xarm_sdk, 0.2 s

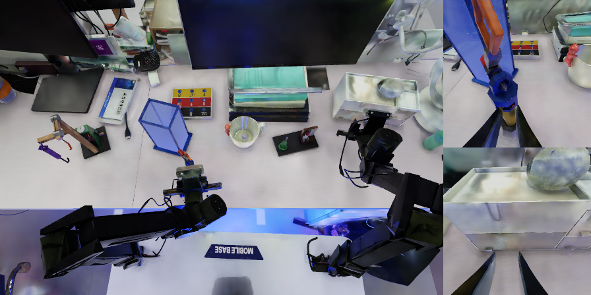R 444 -410 66, 90 -12 -42, -14 -99 0, 27. L 251 143 84, 91 21 -35, 19 -98 -8, 18. Camera 7 5 866, 38 5 -92, 5 -100 -4
right.set_servo_cartesian([444.4, -410.3, 66.3, -179.5, -65.1, -8.4])
right.set_gripper_position(266)
left.set_servo_cartesian([251.2, 142.6, 84.1, -167.8, -69.1, -0.3])
left.set_gripper_position(170)

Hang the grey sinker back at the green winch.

right.set_servo_cartesian([444.5, -410.0, 66.2, -179.4, -65.1, -8.4])
right.set_gripper_position(272)
left.set_servo_cartesian([220.0, 197.7, 96.8, -170.8, -71.8, 15.4])
left.set_gripper_position(0)
